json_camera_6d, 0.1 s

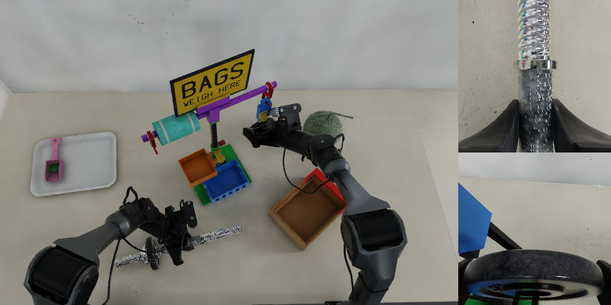R 90 -69 1006, -59 -28 75, 80 -23 55, 96. L -114 250 980, 43 51 75, 24 73 -64, 25. Camera 1046, 0 -43 -90
{"right": {"position": [0.090, -0.069, 1.006], "rotation": [-0.017, -0.934, -0.358, 0.804, -0.225, 0.551], "gripper": 0.096}, "left": {"position": [-0.114, 0.250, 0.980], "rotation": [0.867, -0.459, -0.193, 0.245, 0.731, -0.638], "gripper": 0.025}}

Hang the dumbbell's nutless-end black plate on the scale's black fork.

{"right": {"position": [0.091, -0.060, 1.017], "rotation": [-0.023, -0.943, -0.333, 0.800, -0.217, 0.559], "gripper": 0.055}, "left": {"position": [-0.114, 0.250, 0.979], "rotation": [0.867, -0.459, -0.192, 0.246, 0.731, -0.636], "gripper": 0.000}}
